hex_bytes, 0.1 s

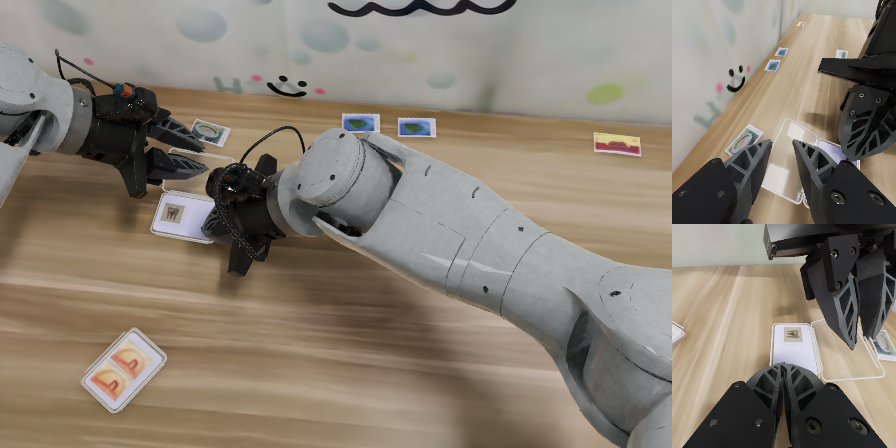R -152 786 363, -70 70 15, 21 0 98, 0. L -175 765 451, 69 71 14, 20 0 -98, 24. Camera 801, 0 91 43, 100 0 0

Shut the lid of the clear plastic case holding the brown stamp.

7FC800805800800800FFF8298237B8800800800B12
